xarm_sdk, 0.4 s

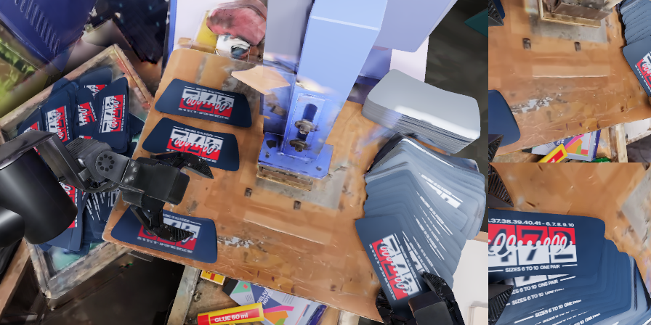R 267 -274 19, 62 14 -77, 51 -81 27, 81. L 312 134 102, 3 -59 -81, -99 10 -11, 103. Camera 171 25 841, 31 7 -95, 23 -97 0
right.set_servo_cartesian([266.7, -274.2, 18.8, 160.7, -35.5, 43.7])
right.set_gripper_position(671)
left.set_servo_cartesian([312.0, 134.1, 101.6, -171.9, -35.5, -100.4])
left.set_gripper_position(849)

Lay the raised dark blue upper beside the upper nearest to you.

right.set_servo_cartesian([264.6, -275.8, 22.1, 160.6, -35.2, 43.7])
right.set_gripper_position(637)
left.set_servo_cartesian([300.8, 126.9, 103.5, -171.9, -35.9, -101.0])
left.set_gripper_position(850)
